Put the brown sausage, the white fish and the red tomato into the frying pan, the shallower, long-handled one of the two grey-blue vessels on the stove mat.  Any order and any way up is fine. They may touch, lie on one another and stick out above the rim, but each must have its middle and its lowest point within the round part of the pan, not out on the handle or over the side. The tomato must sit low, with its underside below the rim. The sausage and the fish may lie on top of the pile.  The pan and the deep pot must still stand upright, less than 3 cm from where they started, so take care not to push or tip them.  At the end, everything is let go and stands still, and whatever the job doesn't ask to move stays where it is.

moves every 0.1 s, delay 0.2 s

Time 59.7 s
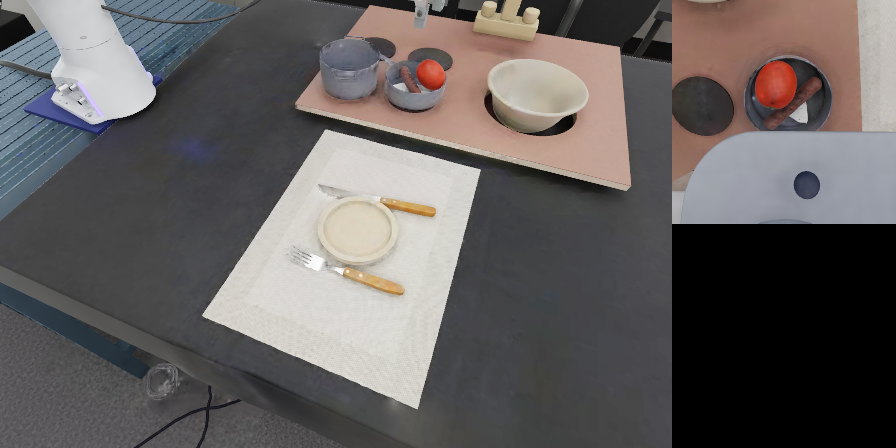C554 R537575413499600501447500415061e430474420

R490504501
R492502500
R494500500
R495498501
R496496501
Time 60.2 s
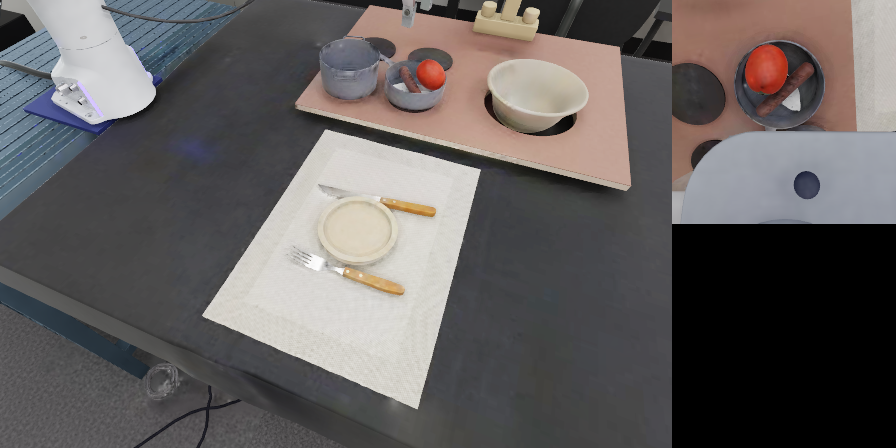C554 R534577413498600500447499415061e427472420

R498496501
R500497501
hold
R501501501
R501502501
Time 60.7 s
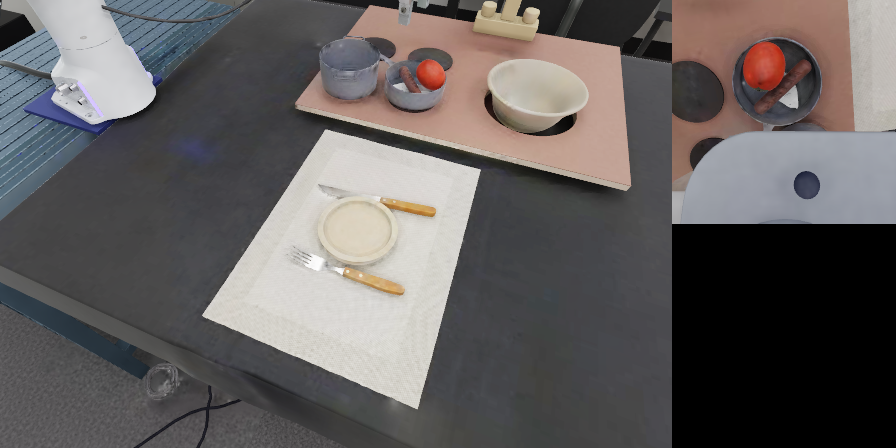C554 R533575413500600500447500415061e425470421

R501502501
R502502501
R502502500
R502502500
R502502499
R502502499
R502502499
R502502499
R502501499
R502501499
R502500499
R502499499
R502499499
R502499499
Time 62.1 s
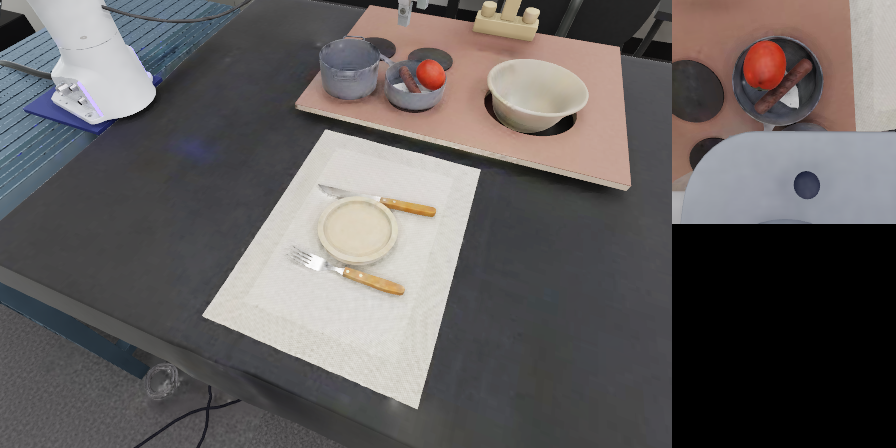C554 R533576413499600500447500415061e425471421

R502499500
hold
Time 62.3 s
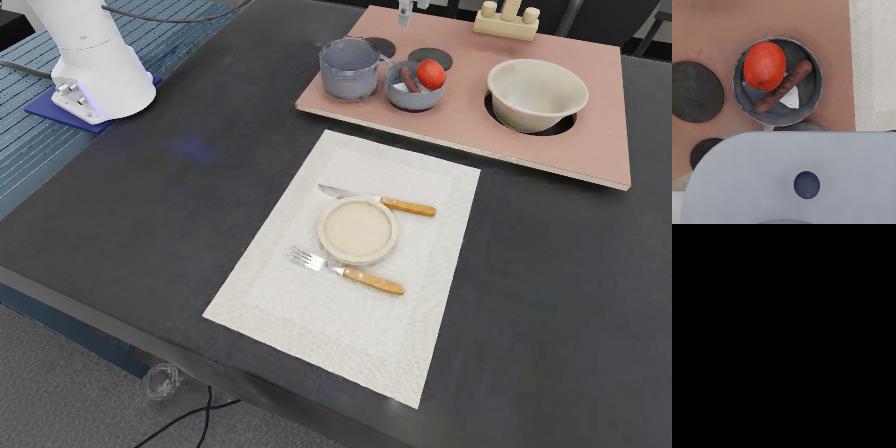C554 R533576413500600500447500415061e425471421

done
